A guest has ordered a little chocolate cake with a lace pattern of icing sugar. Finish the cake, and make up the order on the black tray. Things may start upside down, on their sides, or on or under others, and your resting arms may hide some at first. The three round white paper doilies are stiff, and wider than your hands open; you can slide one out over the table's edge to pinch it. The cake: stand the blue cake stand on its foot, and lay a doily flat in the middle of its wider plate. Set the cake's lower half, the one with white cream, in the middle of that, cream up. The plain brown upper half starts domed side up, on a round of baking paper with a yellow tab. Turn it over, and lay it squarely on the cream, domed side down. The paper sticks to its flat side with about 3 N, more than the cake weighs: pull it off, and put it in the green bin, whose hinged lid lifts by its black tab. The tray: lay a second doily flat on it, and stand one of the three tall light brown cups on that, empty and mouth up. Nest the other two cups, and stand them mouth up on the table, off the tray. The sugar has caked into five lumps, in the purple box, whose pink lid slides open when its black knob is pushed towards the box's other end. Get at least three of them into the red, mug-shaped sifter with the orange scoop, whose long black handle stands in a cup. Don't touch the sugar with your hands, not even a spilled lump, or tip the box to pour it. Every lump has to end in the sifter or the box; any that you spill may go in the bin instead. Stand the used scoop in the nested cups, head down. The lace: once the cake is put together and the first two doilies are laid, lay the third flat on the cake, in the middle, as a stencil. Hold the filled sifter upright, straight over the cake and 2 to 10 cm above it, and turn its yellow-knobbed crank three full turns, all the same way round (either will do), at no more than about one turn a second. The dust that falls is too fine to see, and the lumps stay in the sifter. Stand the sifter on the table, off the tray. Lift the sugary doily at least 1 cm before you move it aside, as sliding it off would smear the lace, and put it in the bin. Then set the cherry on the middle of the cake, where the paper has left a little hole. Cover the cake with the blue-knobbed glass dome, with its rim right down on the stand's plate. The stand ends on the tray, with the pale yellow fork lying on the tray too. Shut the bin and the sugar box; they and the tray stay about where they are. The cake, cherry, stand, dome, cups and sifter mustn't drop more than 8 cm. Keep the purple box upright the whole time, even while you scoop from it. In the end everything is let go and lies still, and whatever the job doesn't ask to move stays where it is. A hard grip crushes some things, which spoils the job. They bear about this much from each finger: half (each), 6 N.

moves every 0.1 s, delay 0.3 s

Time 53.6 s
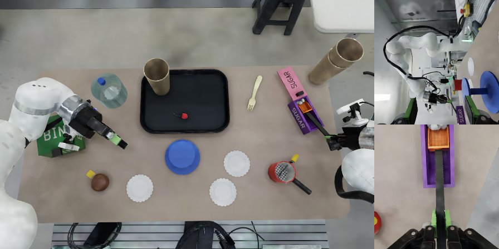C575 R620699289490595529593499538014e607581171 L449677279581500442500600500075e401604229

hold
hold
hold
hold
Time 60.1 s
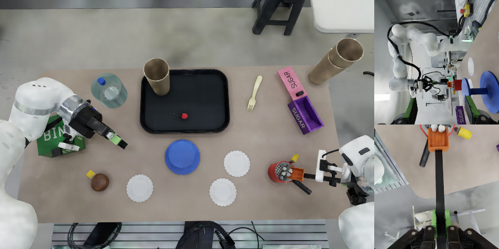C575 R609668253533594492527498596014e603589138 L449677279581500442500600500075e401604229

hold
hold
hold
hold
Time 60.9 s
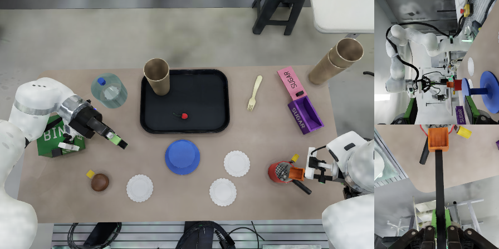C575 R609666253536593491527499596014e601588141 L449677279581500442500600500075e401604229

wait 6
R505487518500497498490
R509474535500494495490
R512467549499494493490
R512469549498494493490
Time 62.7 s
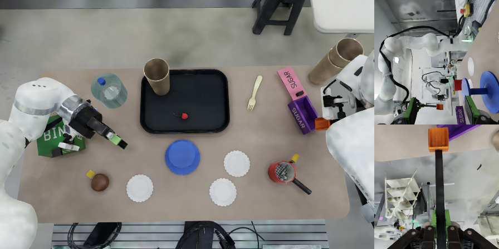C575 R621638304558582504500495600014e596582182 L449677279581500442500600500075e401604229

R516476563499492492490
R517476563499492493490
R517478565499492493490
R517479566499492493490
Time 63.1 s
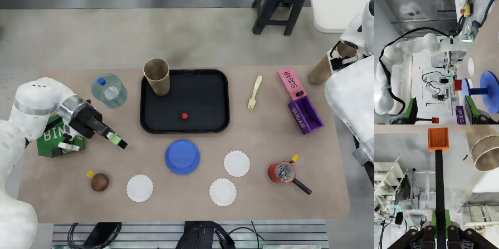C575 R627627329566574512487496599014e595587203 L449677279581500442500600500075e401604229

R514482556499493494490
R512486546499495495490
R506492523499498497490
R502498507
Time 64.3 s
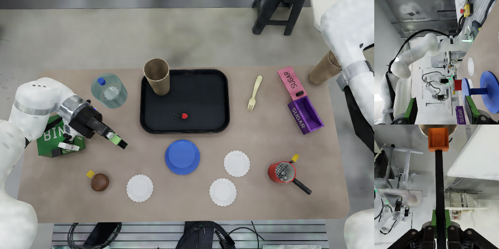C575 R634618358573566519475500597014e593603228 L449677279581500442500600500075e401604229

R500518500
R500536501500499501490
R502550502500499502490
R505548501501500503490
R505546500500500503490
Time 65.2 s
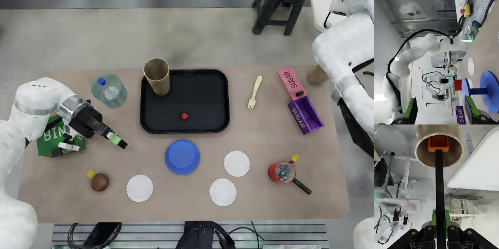C575 R636645358569570518475500597014e595600226 L449677279581500442500600500075e401604229

R503525501
R503513501500500501490
R502514501
R501509501
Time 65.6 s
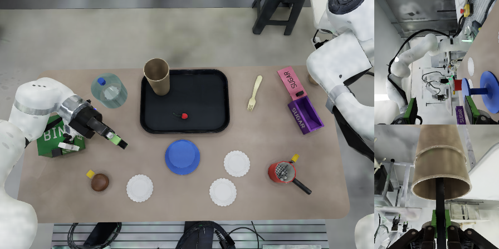C575 R637660359567572518475499597014e596601227 L449677279581500442500600500075e401604229

R501503501
hold
hold
R500500500500500501526
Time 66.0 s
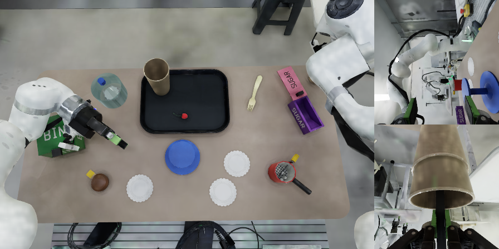C575 R638663359567572518474500597014e597601227 L449677279581500442500600500075e401604229

R500500500500500501526
R500500500500500501525
R500500500500500500517
R487486497500500500508
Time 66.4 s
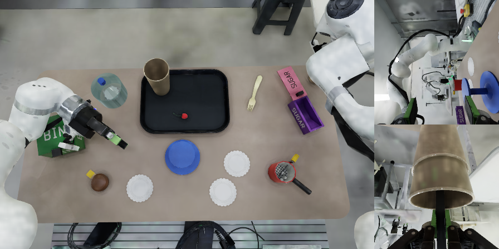C575 R638663359566573518475499597028e597601227 L449677279581500442500600500075e401604229

R473472493
R464477485502509505500
R467494481504518510500
R473511484505523513500
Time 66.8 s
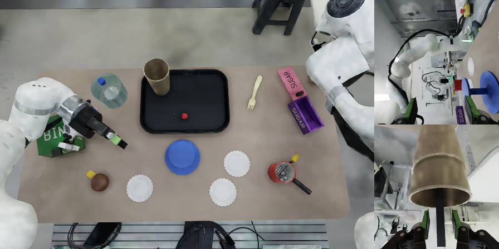C575 R633658358566573519474499597040e596601227 L449677279581500442500600500075e401604229

R472513485506524513500
R471514483506524513500
R473517484506523512500
R476522486506523513500
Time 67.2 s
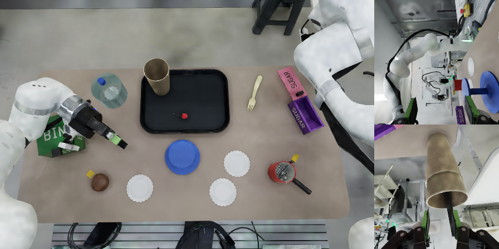C575 R618659349555583504511488599040e593601226 L449677279581500442500600500075e401604229

R476525486506524514500
R479526487506523513500
R482527488506522513500
R483530490506523513500
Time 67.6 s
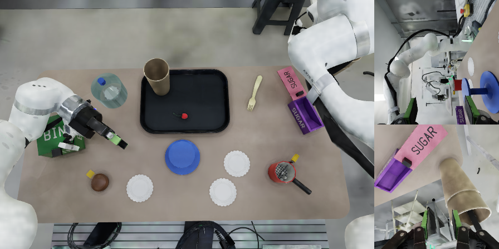C575 R608668344538592496546485587040e593601226 L449677279581500442500600500075e401604229

R485533491506524514500
R488534494507523513500
R490534495507523513500
R494532495506522512500
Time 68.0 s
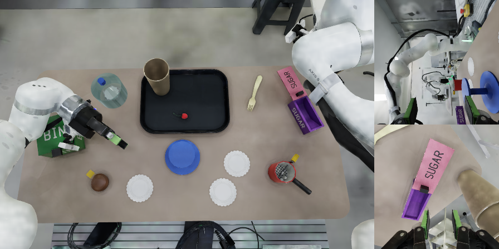C575 R603679340521598494573489568040e594599225 L449677279581500442500600500075e401604229

R496531497506520512500
R498517499504511507500
R498505499501503502500
R497495499
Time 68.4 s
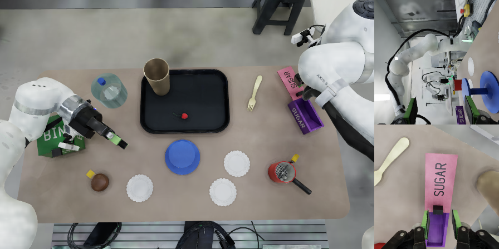C575 R600693339502600499592498540040e597598223 L449677279581500442500600500075e401604229

R499498499
hold
hold
hold
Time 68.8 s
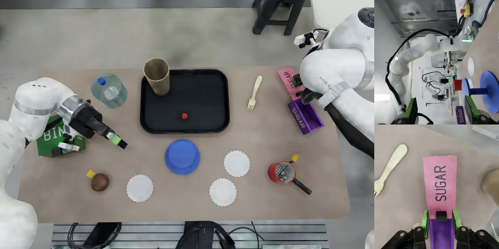C575 R600694338500600500593500538040e597597222 L449677279581500442500600500075e401604229

hold
R499513501500500500460
R499526502500500500460
R502527496500500500463
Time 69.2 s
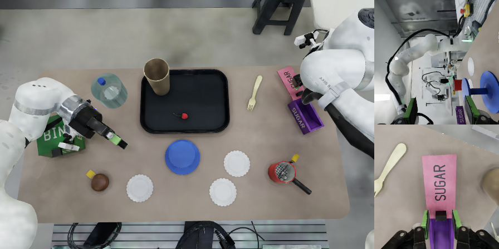C575 R600695338500600500593500537039e597598223 L449677279581500442500600500075e401604229

R506516489500500500473
R511501475500500500482
R514499466500500500492
R514501462
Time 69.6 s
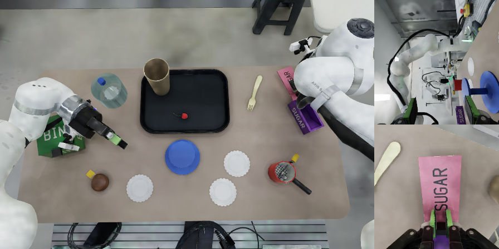C575 R601703336500600500593500537005e598597221 L449677279581500442500600500075e401604229

R514500462
R514500463
R514500463
R512500467
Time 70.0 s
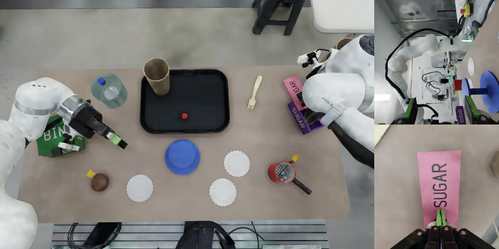C575 R606703323500600500593500537000e599592213 L449677279581500442500600500075e401604229

R511500471
R508500480
R506500486
R502501494
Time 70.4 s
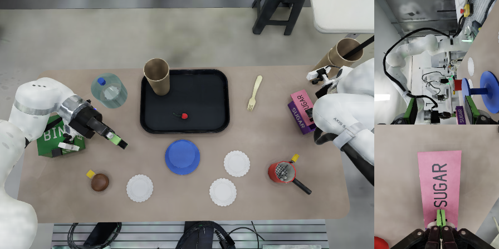C575 R612703309500600500593500537000e600586203 L449677279581500442500600500075e401604229

R501501497
hold
hold
hold
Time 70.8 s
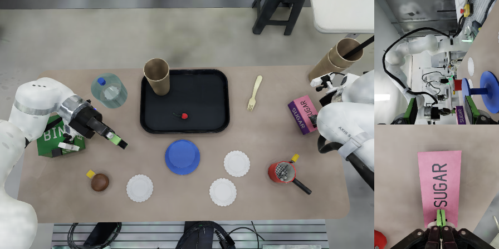C575 R613703306500600500593500537000e600585199 L449677279581500442500600500075e401605229

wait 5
R499485503 L490492498503513499460
R498470506 L480484496506527498460
R498474505 L472482499508534498460
R498492501 L472486500508533497460
R499507500 L470489497507532497460
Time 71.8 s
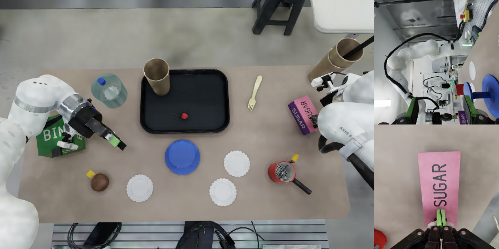C575 R613698307500600501593499537000e600585199 L445673277570502428502600504062e401608232

R499503502 L469489498508532498460
R499498502 L468493498508532497466
R499498501 L467497498508532497475
L468503498508532498485
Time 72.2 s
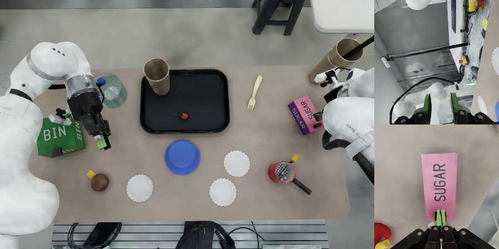C575 R613696307500600500593500538000e600585197 L432667275525510404512598513020e404621241

L469506498508532498494
L470511497508532497500
L470516497508532497500
L471520495507532497500
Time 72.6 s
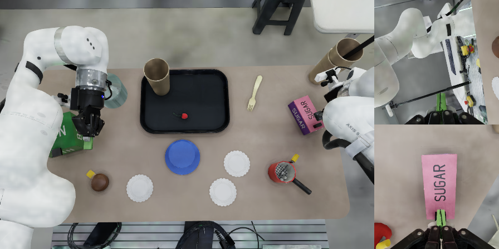C575 R612695307500600500593500537000e600585197 L420668275481521404522596517000e410622240

L473522496507533498500
L476525497508533498500
L478526497508533497500
L480527497508532497500
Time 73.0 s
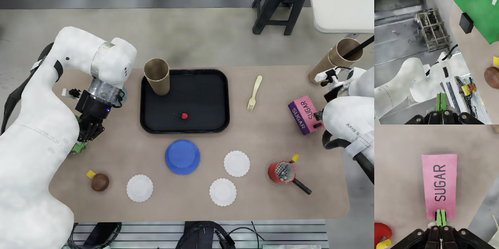C575 R612695307500600500593500537000e600585197 L411675274446531422532594514000e414611231

L481528498508532497500
L484529499508533497500
L486529499508533497500
L488527498508530497500
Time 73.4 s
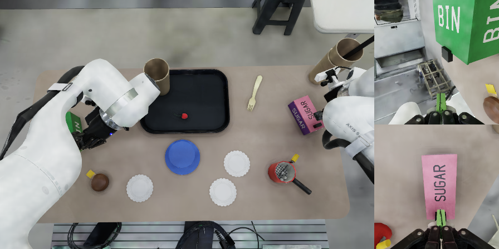C575 R612695307500600500593500537000e600585197 L403686274418540459541591507000e413597215

L489525499507527497500
L493515499504515498500
L497505499502504499500
L500498503
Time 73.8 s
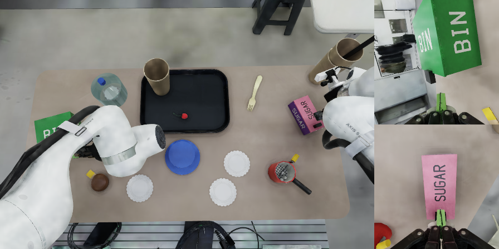C575 R612695307500600500593500537000e600585197 L399698274411546504546589497000e409587201

hold
L500501498
hold
hold
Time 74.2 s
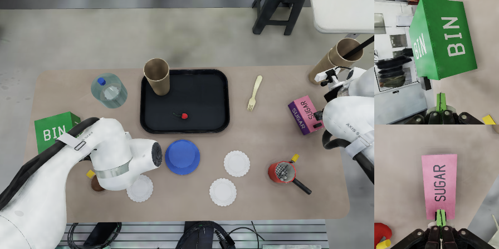C575 R612695307500600500593500537000e600585197 L398698274412547505546589497000e408586198

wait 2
L490510501
L481519502
L474519504
L474511505
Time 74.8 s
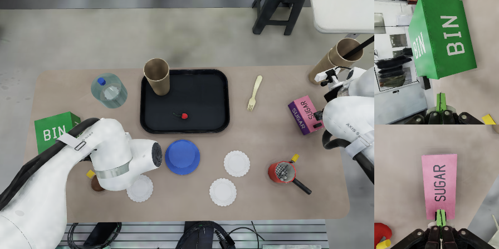C575 R612695307500600500593500537000e600585197 L398699274412547505546589497000e407586199

L483489504
L488476501
L494463504
L495459505
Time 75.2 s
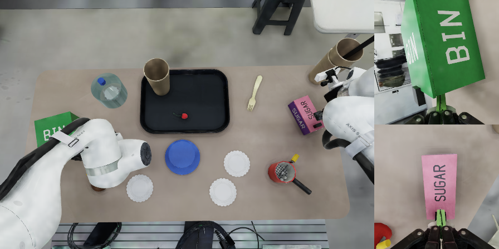C575 R612695307500600500593500537000e600585197 L388703275412546505546589497000e405586198

L494460511
L493461515
L491465521
L490467525
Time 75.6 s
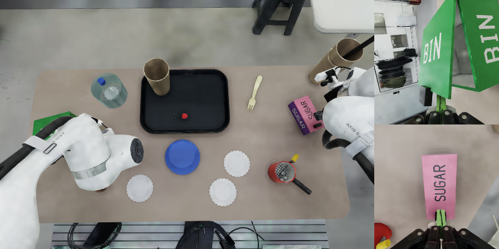C575 R612695307500600500593500537000e600585197 L386687277412547506547588498000e402583191

L489472530
L489475533
L488482536
L488486538
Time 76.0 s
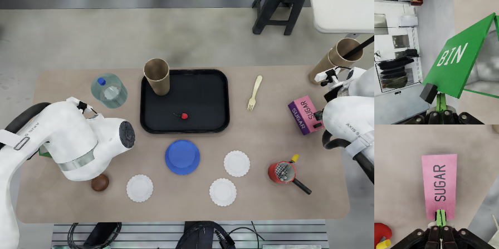C575 R612695307500600500593500537000e600585197 L381672288412547506547588498000e400582190

L488492537
L489496536
L493499521
L498499508
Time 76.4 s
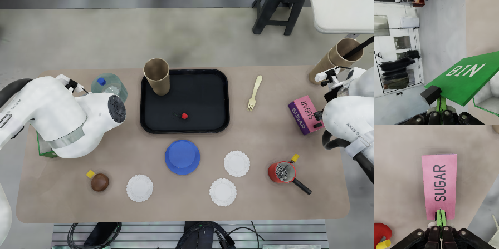C575 R612695307500600500593500537000e600585197 L377668301412547505547588497000e400584195

hold
hold
hold
hold
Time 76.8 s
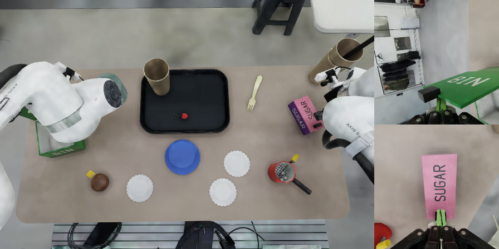C575 R612695307500600500593500537000e600585197 L376667306412547505547588497000e401585200

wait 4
L513489492499501498500
L526477485499502496500
L541474503496504483500
L545482528493507472500
L538495544493506469500
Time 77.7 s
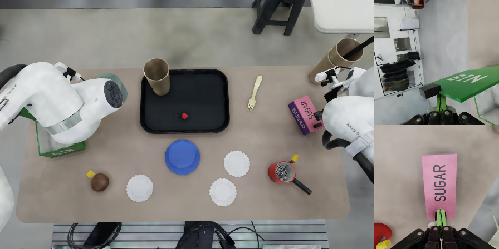C575 R612695307500600500593500537000e600585197 L383662304415552507552585494000e401585198

L535503538493505474500
L544515535493507473500
L547518540493508469500
L542526541493507467500
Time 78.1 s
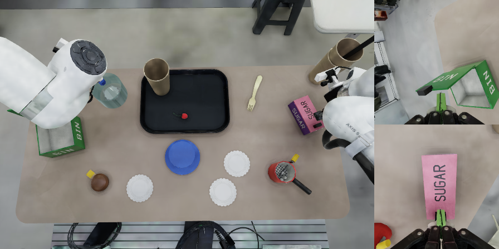C575 R612695307500600500593500537000e600585197 L397659316439579508577561483000e400586200

L541532538492507468500
L535530530494507474500
L527524523495505479500
L514510510498502489500
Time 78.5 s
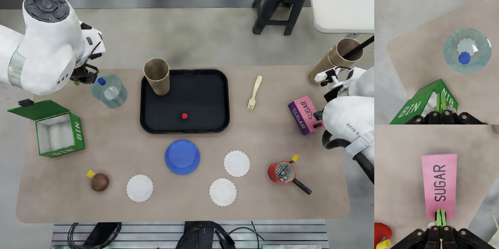C575 R612695307500600500593500537000e600585197 L417671334486599502594514468000e400593214

L505502503499501496500
L502497499
L501499499
hold
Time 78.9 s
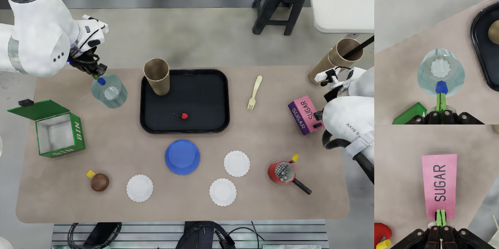C575 R612695307500600500593500537000e600585197 L422675338500600500593500464000e399597221

hold
hold
hold
L501502501500500500540
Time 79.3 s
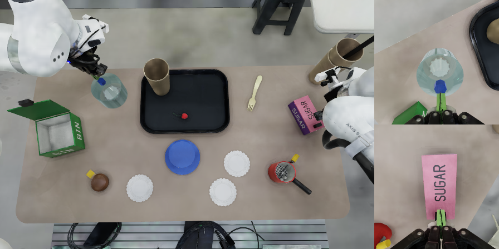C575 R612695307500600500593500537000e600585197 L422675338500600499593500464000e399597221

L501504501500500500540
L501506500500500500540
L500506500501499500532
L500505499501499500523
L500505499500500500514
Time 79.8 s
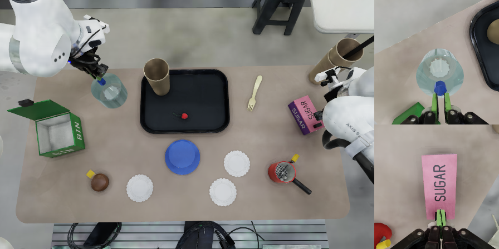C575 R612695307500600500593500537000e600585197 L422677338500600499593500464021e399597221

L500511499500500500505
L500519500
L500522500
L501518500
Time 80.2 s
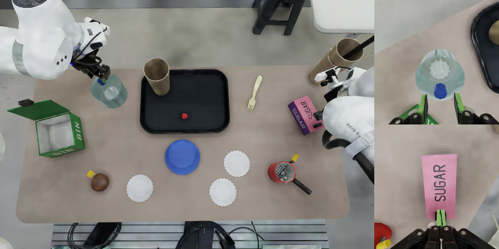C575 R612695307500600500593500537000e600585197 L422681338500600500594500465045e399597221

L500507500
L500502499
hold
hold
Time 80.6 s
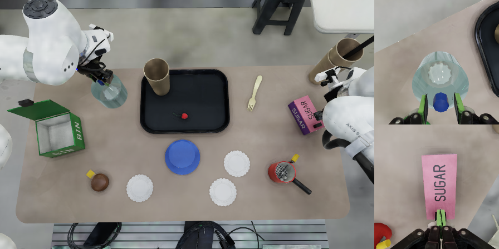C575 R612695307500600500593500537000e600585197 L422687338500600500594500465045e399598222

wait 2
L500500499500500501460
L500499500500500500460
L500500500500500500460
L500500500500500500469
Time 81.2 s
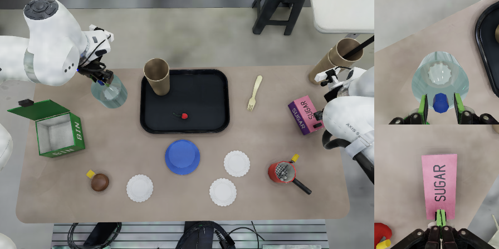C575 R612695307500600500593500537000e600585197 L422686338500600500594500465041e400598222

L500483500500501500475
L500466500500501500475
L497453501500500500475
L495456501
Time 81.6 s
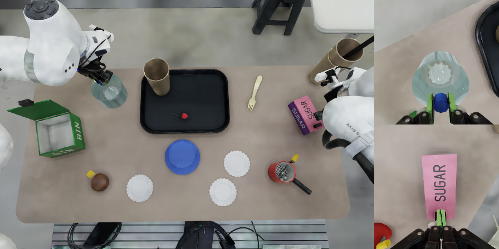C575 R612695307500600500593500537000e600585197 L422686338500600500594500465025e400597221

L476474509
L458485515
L447487519
L451483517
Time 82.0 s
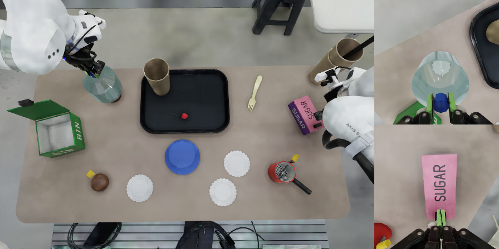C575 R612695307500600500593500537000e600585197 L415668340499600501594501465025e398597222

L459490515
L460503514
L464526514
L468537514
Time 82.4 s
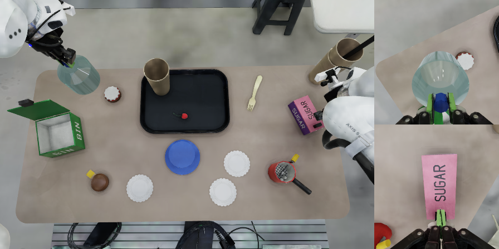C575 R612695307500600500593500537000e600585197 L397664345499600501594501465025e393601226

L479536509
L488529505
L497517502
L500512501
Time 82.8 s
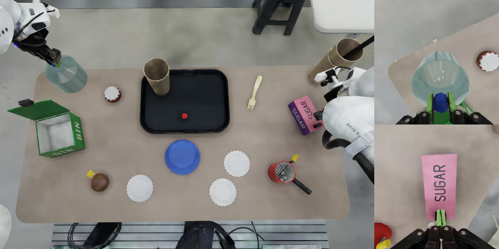C575 R612695307500600500593500537000e600585197 L383679350499600500594500465025e390605230

L500512501
L500512501
L500506501
hold
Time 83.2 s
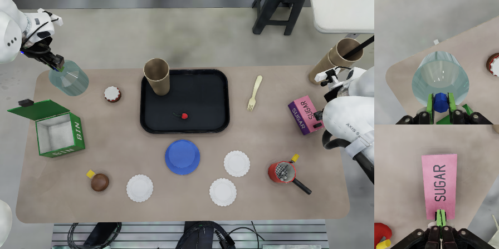C575 R612695307500600500593500537000e600585197 L383685350500600500594500465025e389606231

hold
hold
R487503510500506500532 L500500501500500500517
R473506519500512500532 L500500501500500500517
R463508526500514500529 L500500501500500500517
